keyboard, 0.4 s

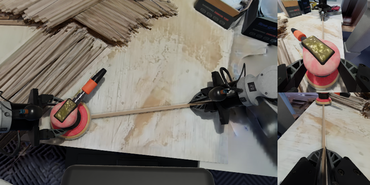R 157 805 139, -70 71 -8, -12 0 99, 11. L -197 763 98, 75 65 9, 12 0 -99, 64. Camera 815, 0 98 21, 100 0 0

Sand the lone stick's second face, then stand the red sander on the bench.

R> x11 L> a4 r16 x41
